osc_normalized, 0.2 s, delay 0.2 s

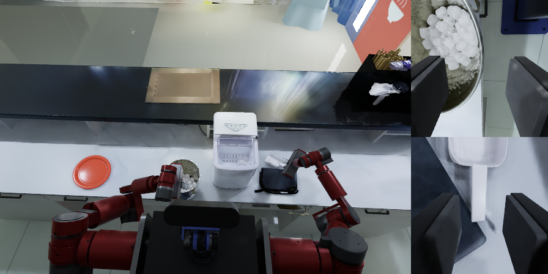R 519 -447 89, 40 -4 -92, 79 -49 37, 28. L 297 134 239, 11 -1 -99, -99 4 -11, 39. Camera -92 -16 1285, 55 3 -84, 4 -100 -1

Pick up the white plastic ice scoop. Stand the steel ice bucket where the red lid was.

[0.040, -0.006, -0.099, 0.000, 0.000, 0.000, 0.31, 0.006, -0.005, -0.127, 0.000, 0.000, 0.000, -0.02]
